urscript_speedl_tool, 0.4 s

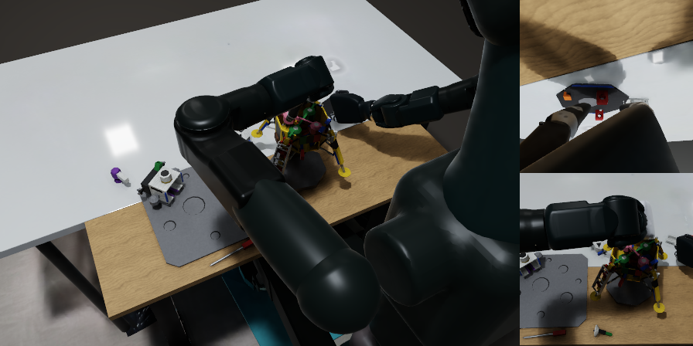R 238 864 929, -8 76 65, -99 -2 -10, 33, tips -29 54 215, -22 103 208, -28 67 143, -46 80 131, -69 89 130. L 83 694 750, -27 94 23, 53 -6 85, 41, tips 6 62 219, 0 122 214, 16 73 153, 34 84 140, 58 94 142. Camera 901, 0 78 63, 100 0 0

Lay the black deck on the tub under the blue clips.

speedl(in_tool([0.000, 0.000, 0.000, 0.00, 0.00, 0.00]), a=5) # right
rq_move(176) # right
set_thumb([0.000, 0.000, 0.000]) # right
set_index([0.000, 0.000, 0.000]) # right
set_middle([0.000, 0.000, 0.000]) # right
set_ring([0.000, 0.000, 0.000]) # right
set_little([0.000, 0.000, 0.000]) # right
speedl(in_tool([-0.001, 0.003, -0.003, 0.00, 0.00, 0.01]), a=5) # left
rq_move(128) # left
set_thumb([0.000, 0.000, 0.000]) # left
set_index([0.000, 0.000, 0.000]) # left
set_middle([0.000, 0.000, 0.000]) # left
set_ring([0.000, 0.000, 0.000]) # left
set_little([0.000, 0.000, 0.000]) # left
